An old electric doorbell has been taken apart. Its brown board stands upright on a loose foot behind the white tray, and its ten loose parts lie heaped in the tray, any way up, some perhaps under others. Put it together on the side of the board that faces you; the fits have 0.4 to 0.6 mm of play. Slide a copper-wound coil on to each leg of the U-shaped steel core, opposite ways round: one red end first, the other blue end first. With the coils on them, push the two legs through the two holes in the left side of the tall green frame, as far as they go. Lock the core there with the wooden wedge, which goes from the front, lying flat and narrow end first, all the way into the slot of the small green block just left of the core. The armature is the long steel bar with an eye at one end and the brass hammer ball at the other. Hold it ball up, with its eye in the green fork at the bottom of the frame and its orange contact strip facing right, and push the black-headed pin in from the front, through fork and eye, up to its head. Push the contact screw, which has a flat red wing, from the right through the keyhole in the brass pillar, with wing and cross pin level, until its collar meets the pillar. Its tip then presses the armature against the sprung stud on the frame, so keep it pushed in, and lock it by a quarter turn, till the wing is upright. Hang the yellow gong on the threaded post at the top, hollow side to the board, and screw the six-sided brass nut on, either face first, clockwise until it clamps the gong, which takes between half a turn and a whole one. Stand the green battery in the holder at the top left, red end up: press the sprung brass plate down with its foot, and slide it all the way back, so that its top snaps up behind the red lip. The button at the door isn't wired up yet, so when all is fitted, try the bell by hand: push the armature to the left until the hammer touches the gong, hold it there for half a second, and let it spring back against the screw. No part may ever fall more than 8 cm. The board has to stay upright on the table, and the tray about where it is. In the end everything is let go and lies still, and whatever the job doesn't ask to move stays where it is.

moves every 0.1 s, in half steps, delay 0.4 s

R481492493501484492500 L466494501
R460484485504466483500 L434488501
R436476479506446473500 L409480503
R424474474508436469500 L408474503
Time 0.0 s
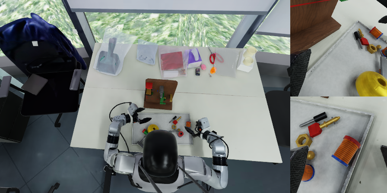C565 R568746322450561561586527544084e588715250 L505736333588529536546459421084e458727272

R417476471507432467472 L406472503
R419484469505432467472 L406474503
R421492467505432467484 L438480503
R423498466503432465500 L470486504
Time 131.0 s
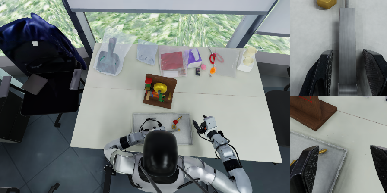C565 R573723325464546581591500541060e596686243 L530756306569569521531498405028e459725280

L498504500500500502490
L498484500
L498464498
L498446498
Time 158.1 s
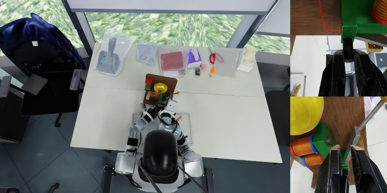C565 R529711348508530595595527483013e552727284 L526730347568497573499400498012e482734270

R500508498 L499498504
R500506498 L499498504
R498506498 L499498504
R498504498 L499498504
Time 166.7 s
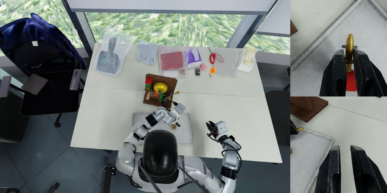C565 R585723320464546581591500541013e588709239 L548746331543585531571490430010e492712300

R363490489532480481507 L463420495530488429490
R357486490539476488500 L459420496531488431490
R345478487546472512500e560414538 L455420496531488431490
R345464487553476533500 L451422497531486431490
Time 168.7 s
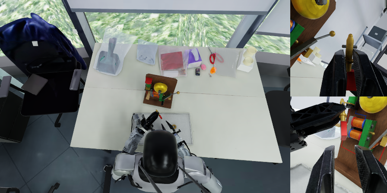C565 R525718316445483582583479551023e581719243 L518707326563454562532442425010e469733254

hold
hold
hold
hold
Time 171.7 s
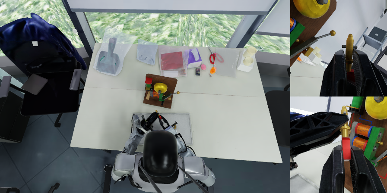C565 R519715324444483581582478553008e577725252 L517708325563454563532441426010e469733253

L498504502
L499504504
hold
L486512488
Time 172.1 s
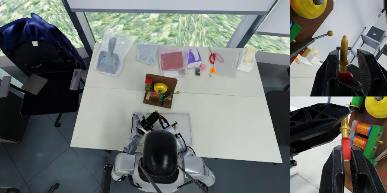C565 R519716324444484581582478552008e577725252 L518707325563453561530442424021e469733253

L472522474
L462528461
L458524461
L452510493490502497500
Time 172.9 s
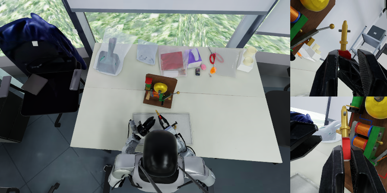C565 R519716324444484581582478553008e577725252 L512713319563455563531440426021e466730247

R601478546529508449493 L519546566442512492506
R603484554532508443493 L543560559447510493500
R597488557534510441493 L562566550451510493500
R585494559538510440493 L560560536463508495500
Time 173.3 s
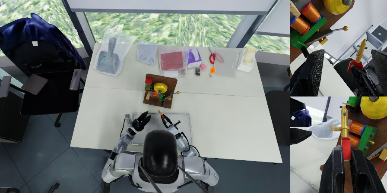C565 R524715326442486580579466551008e582722253 L507714327567468567524424440056e459728252

R579498560539512436493 L548550528471506498500
R571506561537512436493 L524532515484504500500
R565510562537512434493 L509514507492502499500
R553518561537512434493 L500504502
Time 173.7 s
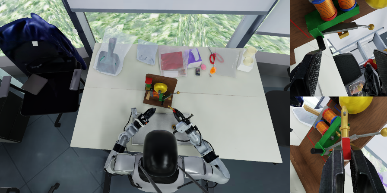C565 R540713334440491580563434540008e590713256 L515722337570485569518409463059e461730263

R541524561537514434493
R524528553532512443493 L496498503
R513526549527512450493 L497498505
R507514535518510469493 L497498505e510504497
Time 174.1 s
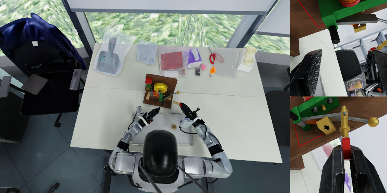C565 R549715343440496580534408520008e592711263 L520727339572492569517406471059e465731266

R503502524510510484493 L497498505e510504497
R508492517505508495493 L496500503
R512486514506506497493 L496504501
R514484512506506499493
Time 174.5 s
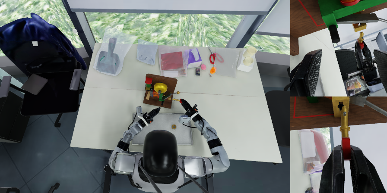C565 R550720351442501581503400503008e591712269 L520727339573492568516405472059e465732266

R516486512506506499493
R518484512506506499493
R516484512506506499493
R516486512504506499493
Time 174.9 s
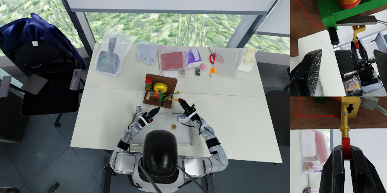C565 R549721351442502582500400502008e590713270 L520727339572491569516405472059e466732266

R511490509
R506496503
R502498502
hold
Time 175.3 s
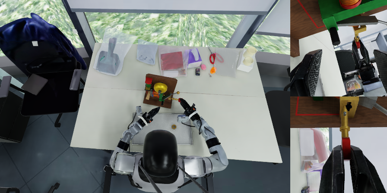C565 R549720352443501582499400501008e590713270 L520727339572492569516405472059e466732266

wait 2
R496498501
R492498501500498500493
R492498499
R492500499
R488502498
R482502499
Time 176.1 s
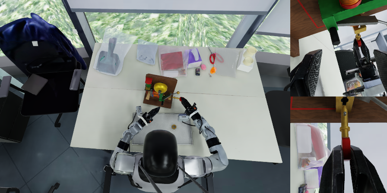C565 R551719353445500583499400500008e590713270 L520727339572491569516405472059e466732266

R478502499
R478502501
R478504501
R476500499
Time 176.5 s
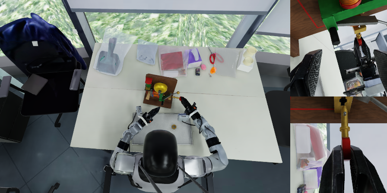C565 R550719353444500583499400500008e590713271 L520727339572491569516405472059e466732266

R472500500
R470502500
R471500496500494500493
R471500494500492500493
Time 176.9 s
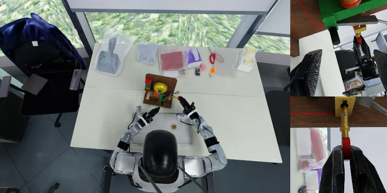C565 R548719354445500584499400500008e589714271 L520727339572491569516405472059e466732266

R472500490500490500493
R472500490500490500493
R472500490500490500493
R483500492500494500493
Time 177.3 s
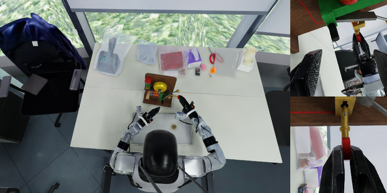C565 R548719355448500585500400500008e588714272 L520727339572491569516405472059e466732266

R487500494
R487500494
R489500493
R489500493
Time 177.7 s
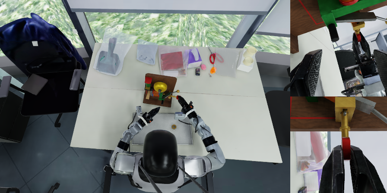C565 R546719355446501584499400500008e588715272 L520727339572491569516405472059e466732266

R491500493
R491500495
R495500497
hold
hold
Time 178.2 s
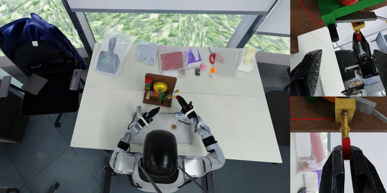C565 R546719355446501584499400500008e588715272 L520727339572491569516405472059e466732266

hold
hold
R500500502
R496500503
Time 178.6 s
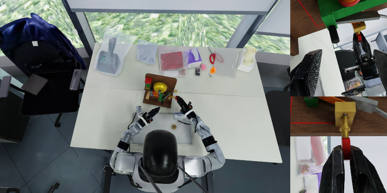C565 R545719354445501583499400500008e588715272 L520727339572491569516405472059e466732266

hold
hold
hold
hold
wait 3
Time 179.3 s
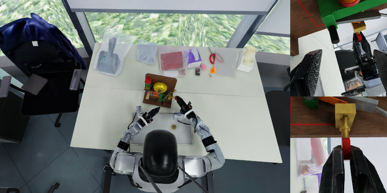C565 R544719354444500583499400500008e588715272 L520727339572491569516405472059e466732266

R498500502
R494500503
R492500503
R492500503
R490500503
R490500503
R494500501
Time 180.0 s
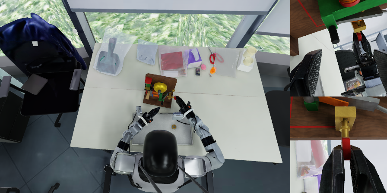C565 R543719355444501583499400500008e587715273 L520727339572491569516405472059e466732266

hold
hold
hold
hold
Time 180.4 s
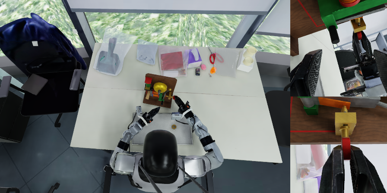C565 R541719355444500583499400500008e586716273 L520727339572491569516405472059e466732266

R498502500488498502493
R498502502474498504493
R498504500459498508493
R498504500451500509493
R498506500447500509493
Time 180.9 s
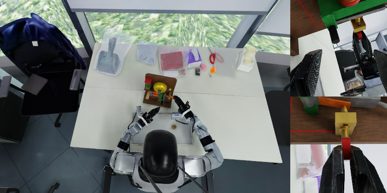C565 R541719355445501583499400501008e587716273 L520727339572491569516405472059e466732266

R498506500445500510493
R500508498443500512493
R500508498443502512493
R499508496443502512493
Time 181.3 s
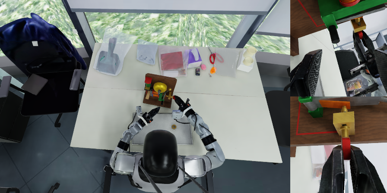C565 R541720355444518581502403523008e588714275 L520727339572491569516405472059e466732266

R499508496443502510493
R499508496441502512493
R499508496441500512493
R499508496441502514493
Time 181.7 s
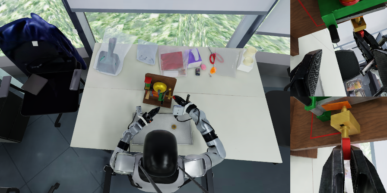C565 R541720355442539572507415552008e588711280 L520727339572491569516405472059e466732266

R499508496443502512493
R497508496443502514493
R497506494441502514493
R497506494441504514493
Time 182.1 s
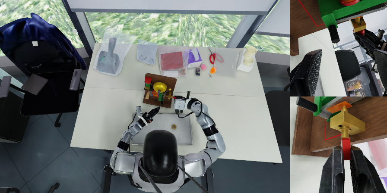C565 R541721354440558556510437577008e587706286 L520727339572491569516405472059e466732266

R497506494441504512493
R497504494445502512493
R499504494447502511493
R499504494457504510493
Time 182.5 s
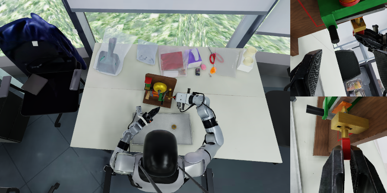C565 R541721353437569536513464592008e584701293 L520727339572491569516405472059e466732266

R499504494467504509493
R495504495479502507493e491478511
R497502496487502506493e499484504
R495502495491502505493
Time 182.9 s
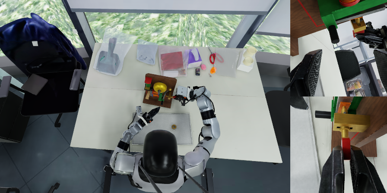C565 R541722353434573515515493599008e579696300 L520727339572491569516405472059e466732266

R495502497493502505493
R495502497494502503493
R495502497494502503493
R495502497494502503493
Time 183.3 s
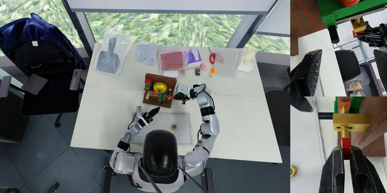C565 R541722353432573509515502599008e577693302 L520727339572491569516405472059e466732266

R495502497494502503493
R495502497494502503493
R495502497
R495502497
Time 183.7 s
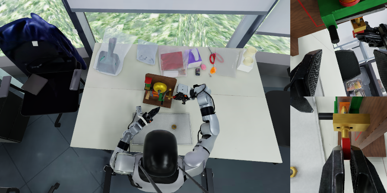C565 R541722353432573509515502599008e577693302 L520727339572491569516405472059e466732266

R495502497
R495502497
R495502497496500503514 L509504489506510513500
R495502497496500503509 L515508476514522524500
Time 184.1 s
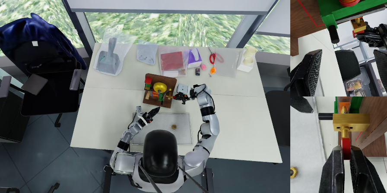C565 R541722353432573509516503599008e577693302 L520727339572491569516405472059e466732266

R500502498496502501506 L525512462522538539500
R513500504498506498500 L532514453526546545500
R523488503 L532518453527548549485
R532474500e515468494 L532520453527548549485
R536464499e517462494 L528520458527548549491
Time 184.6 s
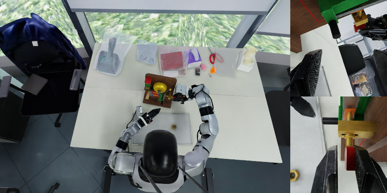C565 R539722352431572507513504599017e576693302 L521728337578496563522409466059e463730268

R532464496 L527522462525548549500
R538472481503514506500 L524524466525548551500
R552468466507532509500 L522524469525546551500
R559468445512546514500 L520526473525546551500
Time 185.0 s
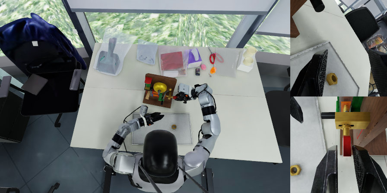C565 R543719352432573508516504599017e578691301 L526731330592512538533425443045e457725276

R556466436517552518500 L519526475525546551500
R559472433521556519500e563454348 L516528482526544553500
R556472438525556521500e527396347 L514530486526542553500
R551474444529554522500 L513528490527542551500
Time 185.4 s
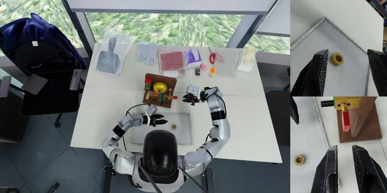C565 R554716348432571518529504595017e587687292 L531733323593535513531447422044e457718287

R554482454532560530500e509592365 L511528492527542551500
R568518452529566532500e524712353 L512526496528542553500
R586564433516566526500e522768337 L510526501528542553500
R592620410491562521500e503766350 L509524509528540553500
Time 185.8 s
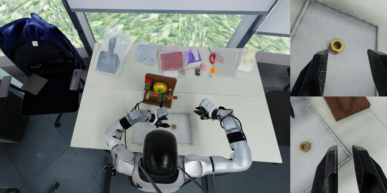C565 R568716333442568545560498580017e597676267 L536737319579561495517469406044e463710299

R569618418487550520500e487760366 L508524513530538552500
R537574446489528510500e489742392 L511520519531538550500
R521528477496512501500e488738397 L510518525531538550500
R511512490e488736397 L512516531531540548500
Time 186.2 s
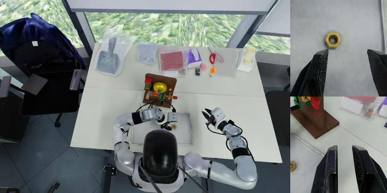C565 R578711329454545577583491555017e593667253 L539740315555583486493488401044e475699307

R509510493e488736397 L513514537533540548500
R507508493e488736397 L510508539530532540500
R509508495e488736399 L508502539527524531500
R508504497e488738399 L501496534516508516500
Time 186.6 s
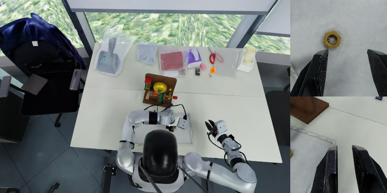C565 R584722321463545581591499542017e593669250 L542744314523597490466498406044e492689309

R504502499e490738398 L500492530511500505500
R504504497e488738399 L499490524508496499500
Re489738396 L503490522508496499500
Re490738398 L503490520508496499500
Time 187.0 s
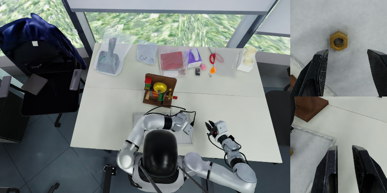C565 R585723320464546581591500541017e593669250 L545747316498600500445499416044e506685304

Re490738398 L503488520506496497500
Re490738398 L502492516
Re490738398 L503494510
Re490738398 L503496506
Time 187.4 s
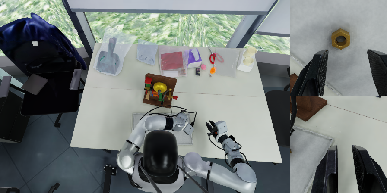C565 R585723320464546581591499541017e593669250 L544747317496600502444500417044e507685303

Re490738398
Re488738399
Re488738399
Re488738399
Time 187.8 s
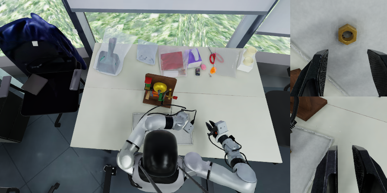C565 R585723320464547581591499541017e593669250 L544746319497600504446502416044e507685303

L500520498496498499500
L499540496489494495500
L500550498489494495500
L498548500495498497500
L498540502
L498536500
L500522500
